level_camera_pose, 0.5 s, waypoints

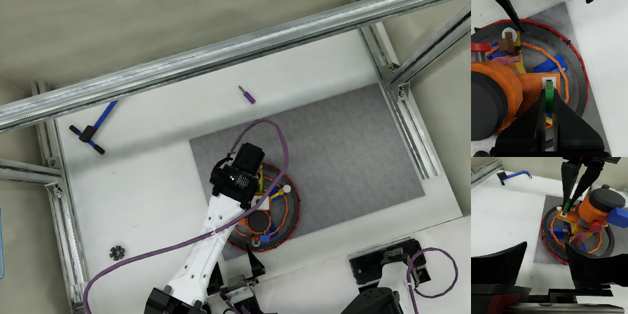R -11 873 -91, -34 14 93, 93 -11 36, 85. L 0 837 16, 2 100 -5, -100 2 6, 8. Camera 956, 0 98 19, 100 0 0
R497718227466514593593489536085 L500709254502600495400502506008

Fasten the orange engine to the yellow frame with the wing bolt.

R497718227466514593593489536086 L500709253501600495400501505000
